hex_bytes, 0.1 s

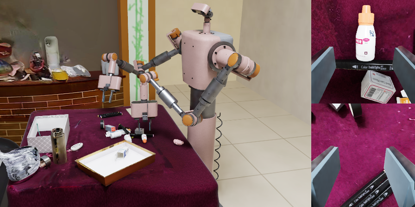R -311 720 2025, -14 88 -46, -96 -1 26, 40. L -62 781 1733, 0 100 0, -99 0 -12, 53. Camera 857, 0 34 94, 100 0 0

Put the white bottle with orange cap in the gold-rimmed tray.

7FB8028038008008007BB80280380B80080080052C
